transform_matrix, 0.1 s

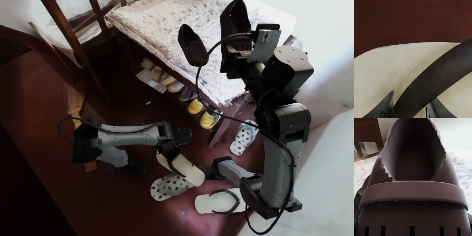R 244 -164 563, 97 25 -8, 24 -97 -8, 74. L 53 18 95, -7 -7 -100, -61 -79 10, 30. Camera -154 -14 871, 47 1 -88, 6 -100 2
right matrix: 0.097 0.241 0.966 0.244 -0.061 -0.967 0.248 -0.164 0.993 -0.083 -0.079 0.563; gripper: 0.074
left matrix: 0.788 -0.611 -0.069 0.053 -0.615 -0.785 -0.068 0.018 -0.012 0.096 -0.995 0.095; gripper: 0.030

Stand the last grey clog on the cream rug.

right matrix: 0.189 0.162 0.969 0.271 -0.024 -0.985 0.170 -0.186 0.982 -0.055 -0.182 0.549; gripper: 0.033
left matrix: 0.703 -0.698 -0.139 0.024 -0.711 -0.694 -0.113 0.007 -0.017 0.178 -0.984 0.112; gripper: 0.000
